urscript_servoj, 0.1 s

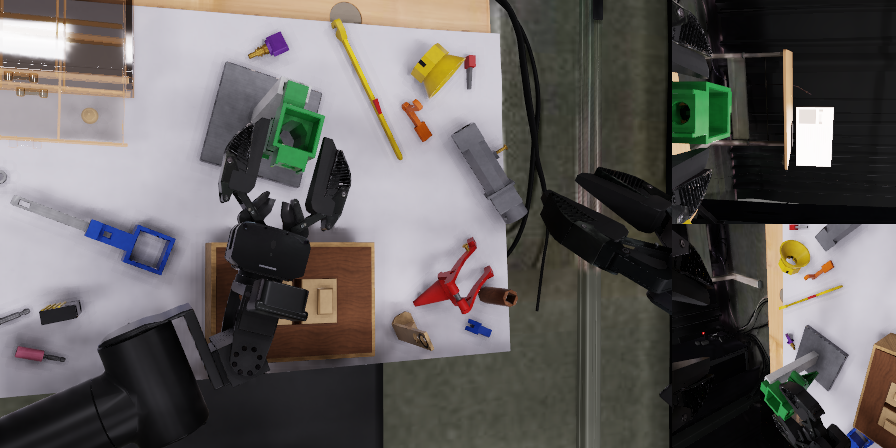R joints 4 -75 -38 -139 20 -54 60, 345 -195 371, 57 43 -70, -34 90 28, 49. L joints -11 46 -61 -132 25 1 53, 419 34 215, 97 -26 0, -26 -97 1, 63. Camera 292 202 876, 4 -30 -95, -1 -95 30
servoj([0.0754, -1.3160, -0.6628, -2.4281, 0.3489, -0.9463, 1.0508]) # right
rq_move(104) # right
servoj([-0.1844, 0.7945, -1.0634, -2.2998, 0.4390, 0.0237, 0.9233]) # left
rq_move(59) # left

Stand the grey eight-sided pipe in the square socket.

rq_move(105) # right
servoj([-0.1738, 0.8078, -1.0670, -2.3133, 0.4309, 0.0194, 0.9317]) # left
rq_move(60) # left
